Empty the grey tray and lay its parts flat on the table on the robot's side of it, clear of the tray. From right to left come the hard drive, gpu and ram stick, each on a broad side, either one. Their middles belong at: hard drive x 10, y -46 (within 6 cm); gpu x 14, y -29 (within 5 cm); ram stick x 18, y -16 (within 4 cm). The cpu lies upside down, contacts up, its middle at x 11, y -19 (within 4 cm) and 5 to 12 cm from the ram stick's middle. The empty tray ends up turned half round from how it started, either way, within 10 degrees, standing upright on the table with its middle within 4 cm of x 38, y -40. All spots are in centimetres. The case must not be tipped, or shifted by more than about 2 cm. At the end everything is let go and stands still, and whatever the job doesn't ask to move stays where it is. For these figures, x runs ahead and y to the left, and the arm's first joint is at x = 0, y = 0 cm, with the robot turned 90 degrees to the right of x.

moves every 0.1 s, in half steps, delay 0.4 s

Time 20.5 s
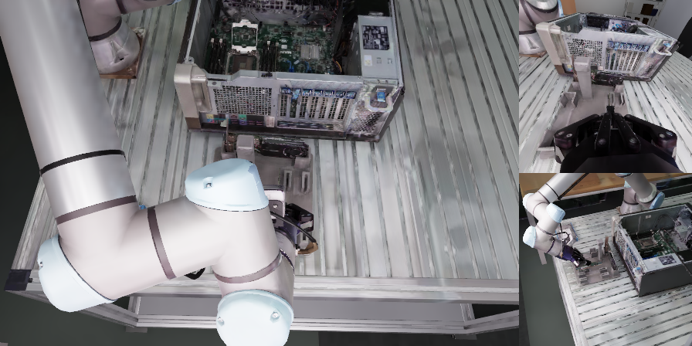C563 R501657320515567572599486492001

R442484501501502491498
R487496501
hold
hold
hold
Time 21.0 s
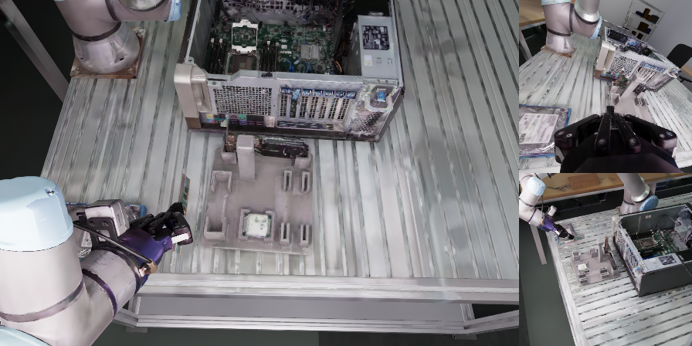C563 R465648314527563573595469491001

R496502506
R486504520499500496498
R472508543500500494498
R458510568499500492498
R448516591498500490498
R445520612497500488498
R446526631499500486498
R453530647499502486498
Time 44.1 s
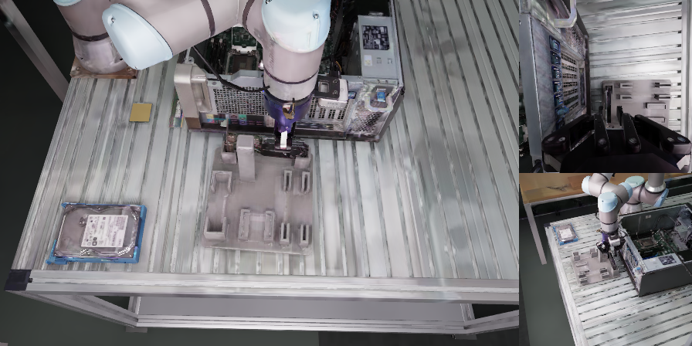C563 R511655350501600507491507401033

R499524503
R499516503500500500467
R499510503500500500467
R500502500500500500467
R500502500500500500484
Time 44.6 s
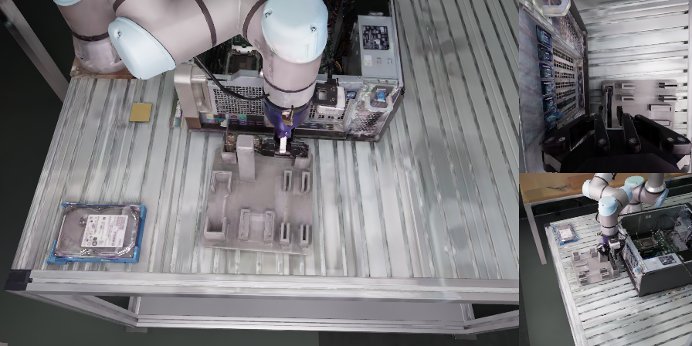C563 R511659351501600507491507401033

R500502500500500500484
R500502500500500500484
hold
hold
hold
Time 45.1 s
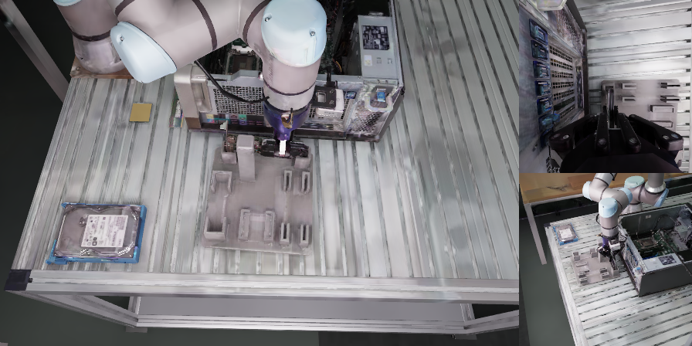C563 R511660351501600507491507401016

hold
R498490501
R500480500
R499470498
R500466496
R500466496
R500466496
R500466500503500501490
R500466504505500502490
R499468509508500503490
R501470513508498503490
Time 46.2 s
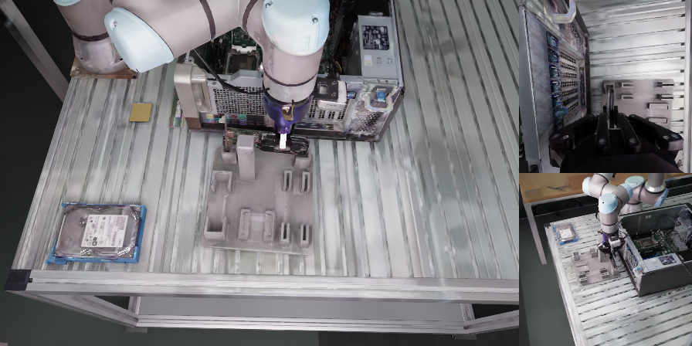C563 R511654351500600507491507401016

R500470515510498505490
R500470517510498505490
R500470515510500505490
R500472515510498505490
R501480508505498502490
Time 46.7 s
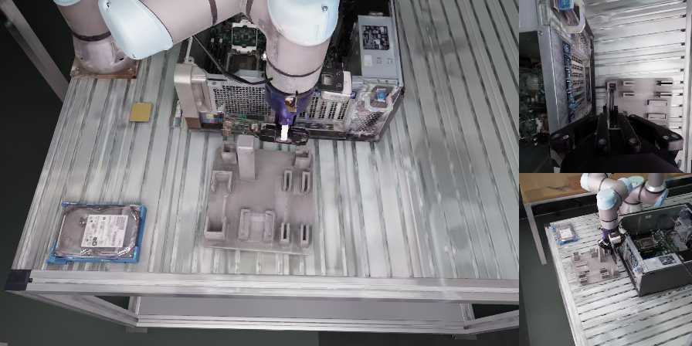C563 R510648353497599513492513401016

R501492504
hold
hold
hold
R458474493503500501490
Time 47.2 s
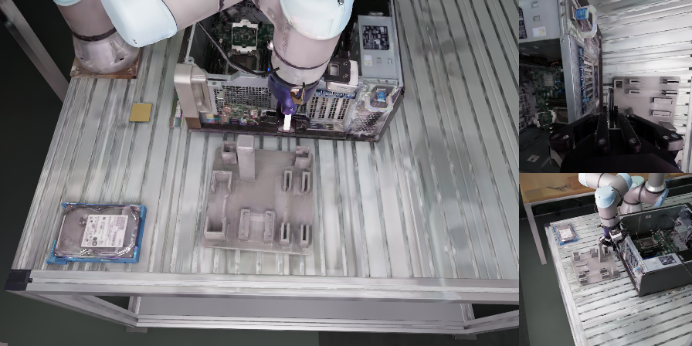C563 R510643356494598519492519402016

R368426487506500504490
R290388496510500505490
R309402511510500503490
R399450512
R474488504
hold
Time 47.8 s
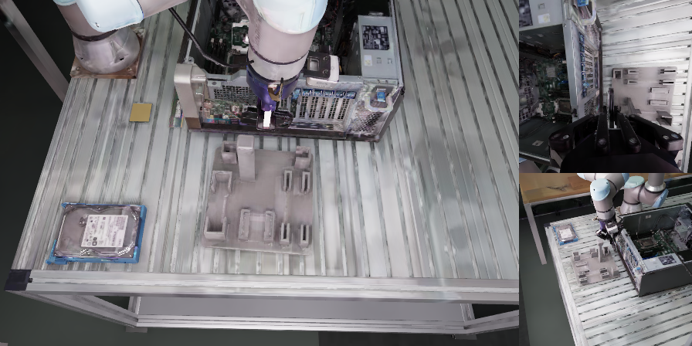C563 R491633354492597523492522403016

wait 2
R482524492507500502490
R439582475526498505490
R381650465549498504490
R345684477566498498490
R349668503565502490490
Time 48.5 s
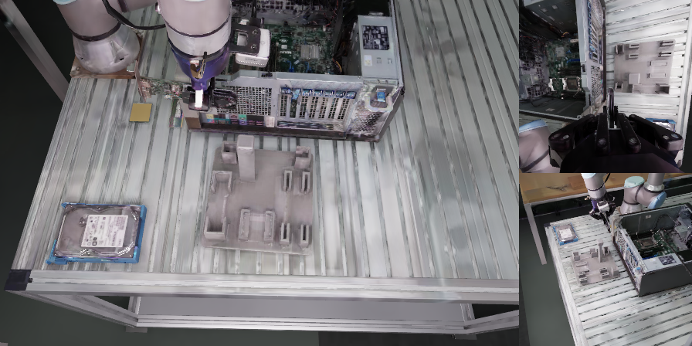C563 R478627356492596526492525404016

R395614517548502490490
R451552513523502493490
R489512504506500498490
hold
hold
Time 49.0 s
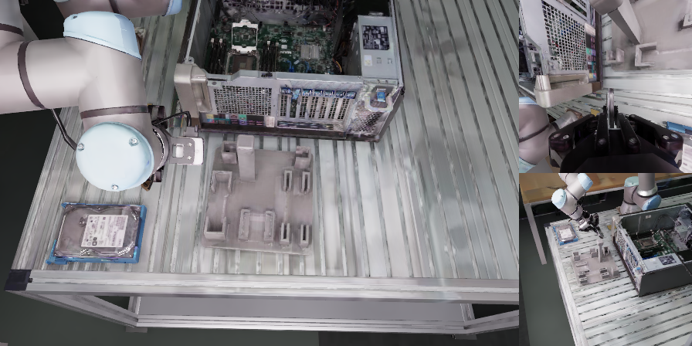C563 R449661353494577563494563422016

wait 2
R500504504513502495490
R498512507527504487490
R498518507529504486490
R498520505520502490490
R499520503509500494490
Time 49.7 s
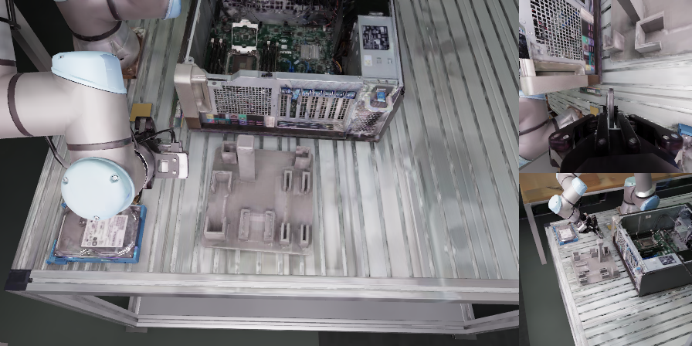C563 R448663354495575566495566425016

R498520501
R499512498502500499514
R500506500502502499510
R500502500502502499510
hold
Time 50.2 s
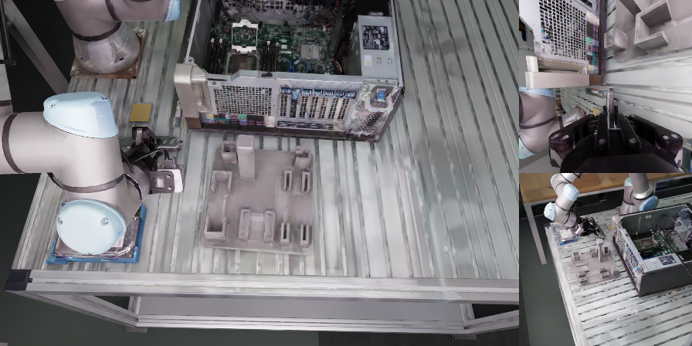C563 R447667355502565576499576435016

hold
hold
hold
hold
hold
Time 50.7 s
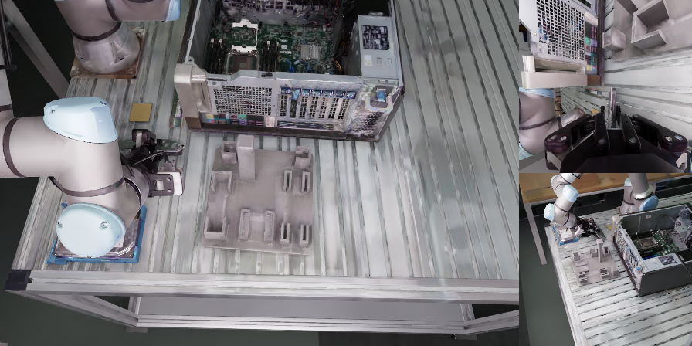C563 R447668355502564577499577436025

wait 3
R499502492500500500507
R499504486500500500507
R500504478498498501513
R500502478498498501507
R499496477500500500509
R499490477
R499482481500500500511
R499476487498498501509
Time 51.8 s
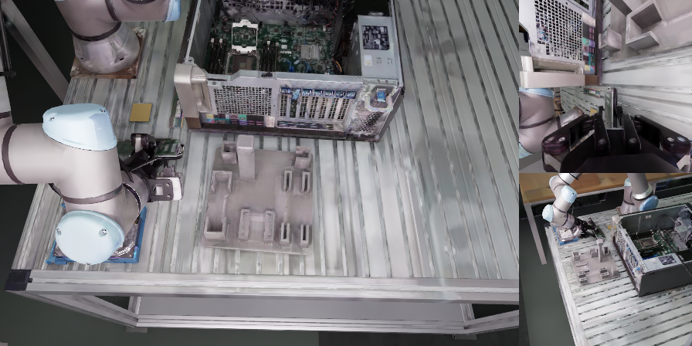C563 R447668352502564577499577436038

R500472494498498501518
R502470493498500501510
R502472499485500506509
R503474503471498509500
R504474509459496512500
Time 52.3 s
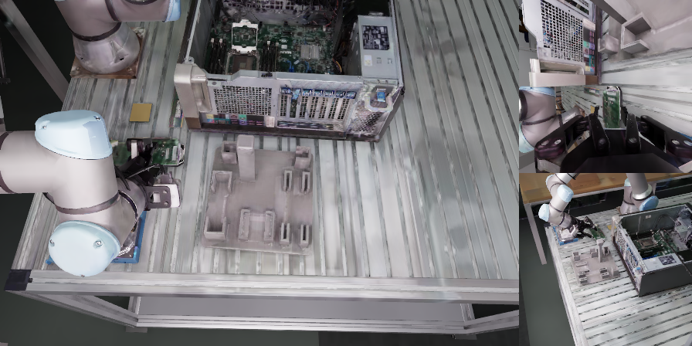C563 R447665349502564577499577436050

R504474509459496512500
R502474510459498512500
R501474508462498513500
R502482506475498508500
R503492501489498504500
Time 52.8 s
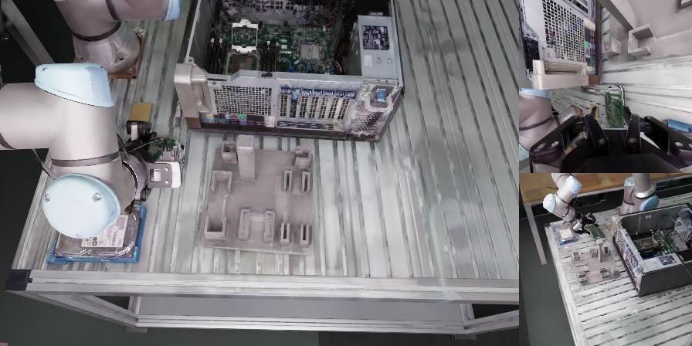C563 R447659350497578562495562422059

hold
hold
hold
hold
R517492489494500500500
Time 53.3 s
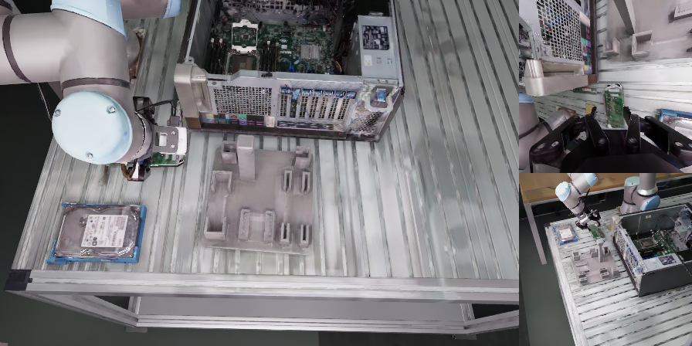C563 R448656351491587548493547412059

R562474467475500503500
R627446446454502503500
R682414444437502499500
R706392460435504489500
R694388484445504481500
R638416502465504482500
R564458505484502491500
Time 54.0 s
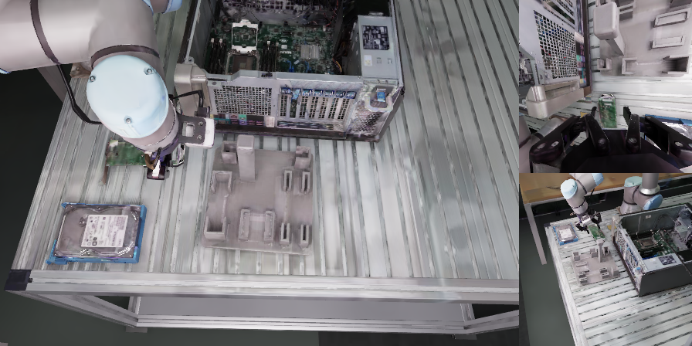C563 R467648343490596526492525404059

R516488502
hold
hold
hold
hold
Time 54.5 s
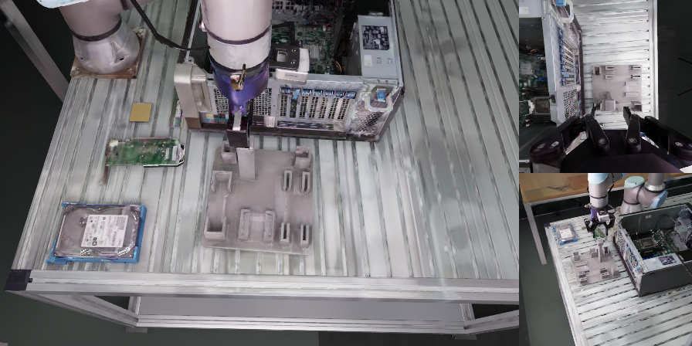C563 R493633342499600500491500400059

R500508500
R500520500
R500530500502500499493
R501532502502500499493
R501530502502500499490
R498530501
R498520501
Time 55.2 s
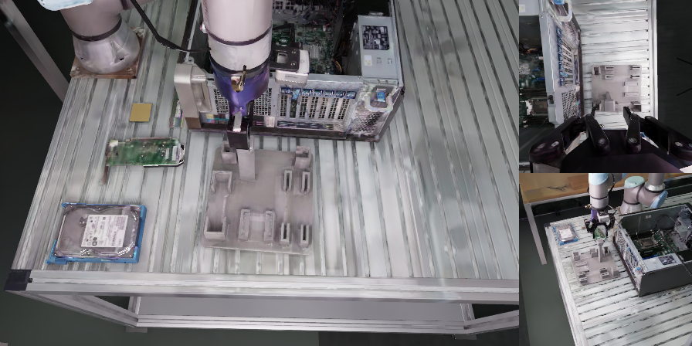C563 R494635342500600500491500400059

R498518501
R498518501
R498518501
R498516501
R498516501
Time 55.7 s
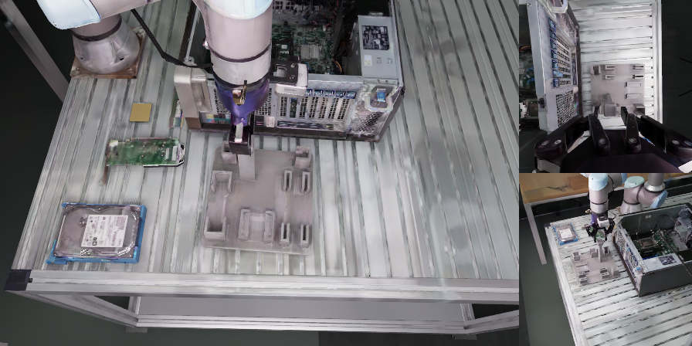C563 R494640342500600500491500400049

R498516501
R498516501
R498516501
R498516501
R498512501
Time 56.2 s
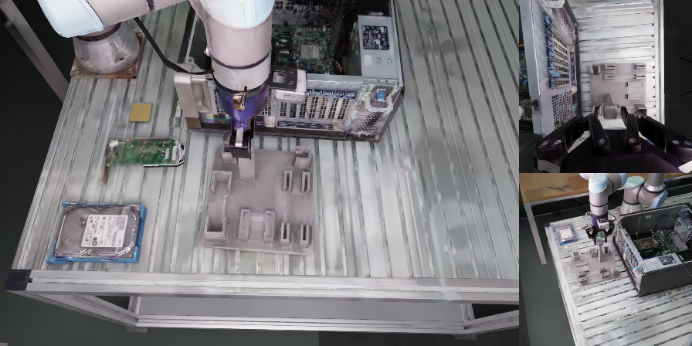C563 R494643342500600500491500400049

R498508501500500500460
R498506501500500500460
R498504501500500500460
R498502501500500500467
R498502501501500502470
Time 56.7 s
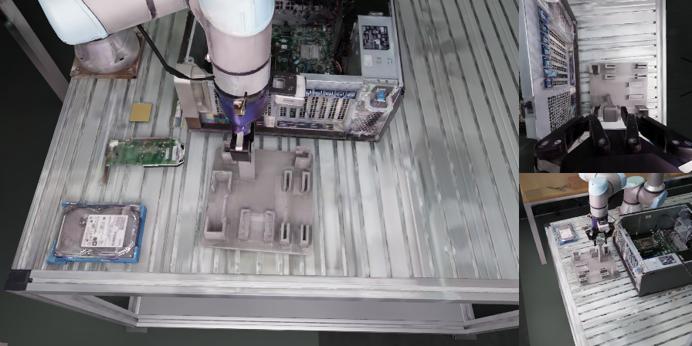C563 R494645342500600500491500400049

R498502501501500502470
R498502501501500502470
hold
hold
hold
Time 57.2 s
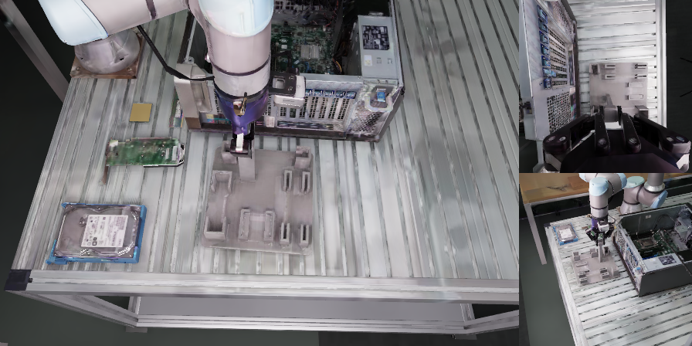C563 R494646342500600500491500400030

hold
R501492502
R501484502
R501476502
R501470497
R501480497
R501488497
R500496500
R500496500
